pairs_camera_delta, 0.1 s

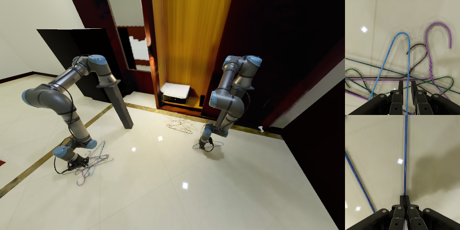R 331 387 1143, 0 73 69, 15 68 -72, 3. L -845 489 939, 0 73 69, -81 41 -43, 17. Camera 1075, 0 -73 -68

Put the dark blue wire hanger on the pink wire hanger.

R: position x=-4 y=-10 z=-5 rotation rx=+0.1 ry=+0.0 rz=+0.0 grip=-3 | L: position x=+0 y=+0 z=+0 grip=+1
